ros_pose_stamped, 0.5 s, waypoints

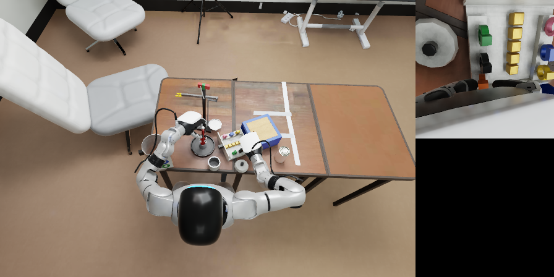R 347 -199 49, 26 3 -97, 90 36 25, 20, tips -19 119 168, -20 149 172, -20 111 95, -39 113 88, -57 125 83. L 371 18 132, -14 -48 -86, 92 -39 7, 11, tips 5 123 166, 5 146 168, 13 112 98, 34 115 95, 53 125 92. Camera -173 -20 1067, 49 1 -87, 4 -100 0
right_pose: {position: {x: 0.3468, y: -0.1995, z: 0.0488}, orientation: {x: 0.559, y: 0.819, z: 0.085, w: 0.101}}
right_gripper: {position: 0.0198}
right_thumb: {thumb_x: -0.0192, thumb_y: 0.1187, thumb_z: 0.1676}
right_index: {index_x: -0.0203, index_y: 0.1494, index_z: 0.1718}
right_middle: {middle_x: -0.0199, middle_y: 0.1113, middle_z: 0.0945}
right_ring: {ring_x: -0.0395, ring_y: 0.1135, ring_z: 0.0884}
right_little: {little_x: -0.0574, little_y: 0.1249, little_z: 0.0834}
left_pose: {position: {x: 0.3715, y: 0.0177, z: 0.1319}, orientation: {x: 0.810, y: 0.525, z: -0.197, w: 0.170}}
left_gripper: {position: 0.0112}
left_thumb: {thumb_x: 0.0051, thumb_y: 0.1229, thumb_z: 0.1661}
left_index: {index_x: 0.0047, index_y: 0.1457, index_z: 0.1682}
left_middle: {middle_x: 0.0134, middle_y: 0.1123, middle_z: 0.0976}
left_ring: {ring_x: 0.0337, ring_y: 0.1145, ring_z: 0.0947}
left_little: {little_x: 0.0530, little_y: 0.1246, little_z: 0.0920}

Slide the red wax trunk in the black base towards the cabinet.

right_pose: {position: {x: 0.3450, y: -0.1999, z: 0.0464}, orientation: {x: 0.558, y: 0.820, z: 0.083, w: 0.096}}
right_gripper: {position: 0.0094}
right_thumb: {thumb_x: -0.0190, thumb_y: 0.1216, thumb_z: 0.1662}
right_index: {index_x: -0.0200, index_y: 0.1456, index_z: 0.1700}
right_little: {little_x: -0.0574, little_y: 0.1250, little_z: 0.0833}
left_pose: {position: {x: 0.3715, y: 0.0177, z: 0.1319}, orientation: {x: 0.810, y: 0.525, z: -0.196, w: 0.170}}
left_gripper: {position: 0.0000}
left_thumb: {thumb_x: 0.0051, thumb_y: 0.1227, thumb_z: 0.1662}
